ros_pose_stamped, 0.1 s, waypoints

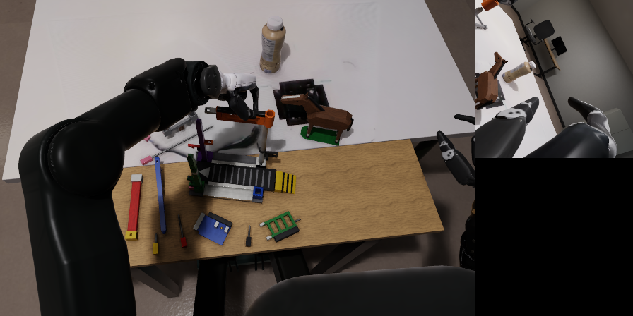R 427 -340 318, 85 52 -2, 25 -37 89, 34, tips -1 89 172, -2 142 179, -14 100 120, -32 100 120, -50 102 118. L 527 -4 243, -34 -43 -84, 93 -30 -22, 11, tips -1 105 161, -4 137 172, 7 102 116, 26 106 115, 44 111 111. Camera 117 64 872, 44 -3 -90, -8 -100 0
right_pose: {position: {x: 0.4271, y: -0.3402, z: 0.3181}, orientation: {x: 0.485, y: 0.526, z: 0.672, w: 0.191}}
right_gripper: {position: 0.0339}
right_thumb: {thumb_x: -0.0007, thumb_y: 0.0891, thumb_z: 0.1721}
right_index: {index_x: -0.0015, index_y: 0.1420, index_z: 0.1789}
right_middle: {middle_x: -0.0143, middle_y: 0.1001, middle_z: 0.1198}
right_ring: {ring_x: -0.0320, ring_y: 0.0999, ring_z: 0.1195}
right_little: {little_x: -0.0503, little_y: 0.1024, little_z: 0.1184}
left_pose: {position: {x: 0.5272, y: -0.0044, z: 0.2428}, orientation: {x: 0.758, y: 0.587, z: -0.278, w: 0.069}}
left_gripper: {position: 0.0113}
left_thumb: {thumb_x: -0.0010, thumb_y: 0.1051, thumb_z: 0.1614}
left_index: {index_x: -0.0038, index_y: 0.1370, index_z: 0.1723}
left_middle: {middle_x: 0.0073, middle_y: 0.1021, middle_z: 0.1160}
left_ring: {ring_x: 0.0262, ring_y: 0.1063, ring_z: 0.1148}
left_little: {little_x: 0.0442, little_y: 0.1109, little_z: 0.1114}

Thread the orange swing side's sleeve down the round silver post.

right_pose: {position: {x: 0.4274, y: -0.3393, z: 0.3189}, orientation: {x: 0.485, y: 0.525, z: 0.672, w: 0.192}}
right_gripper: {position: 0.0397}
right_thumb: {thumb_x: -0.0007, thumb_y: 0.0900, thumb_z: 0.1718}
right_index: {index_x: -0.0015, index_y: 0.1411, index_z: 0.1788}
right_ring: {ring_x: -0.0320, ring_y: 0.1000, ring_z: 0.1194}
left_pose: {position: {x: 0.5310, y: -0.0005, z: 0.2455}, orientation: {x: 0.754, y: 0.588, z: -0.282, w: 0.071}}
left_gripper: {position: 0.0000}
left_thumb: {thumb_x: -0.0010, thumb_y: 0.1048, thumb_z: 0.1615}
